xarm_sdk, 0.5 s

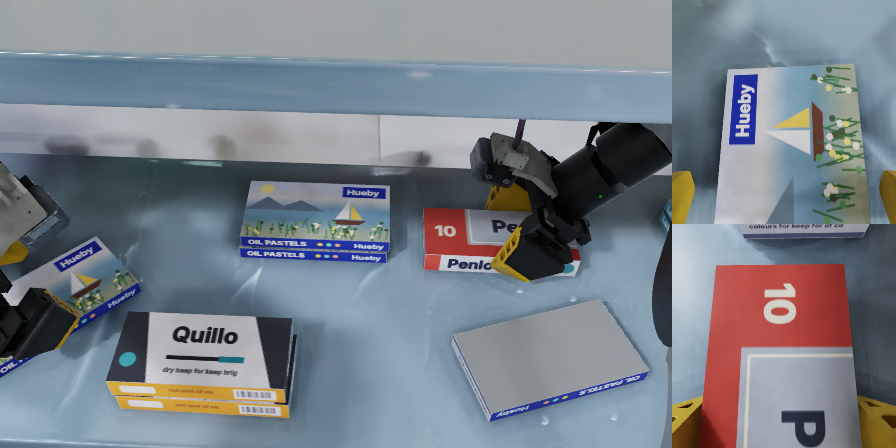R 401 -156 20, 0 65 -76, 100 -1 -1, 66. L 299 293 38, 52 -41 -75, -69 -71 -10, 92. Camera -112 -11 558, 70 4 -72, 5 -100 0
right.set_servo_cartesian([401.4, -156.4, 19.6, -179.6, -40.5, 89.4])
right.set_gripper_position(599)
left.set_servo_cartesian([298.9, 293.4, 38.5, -172.8, -41.0, -49.0])
left.set_gripper_position(842)

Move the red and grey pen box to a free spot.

right.set_gripper_position(231)
left.set_servo_cartesian([299.0, 293.5, 36.0, -173.4, -40.9, -48.5])
left.set_gripper_position(849)
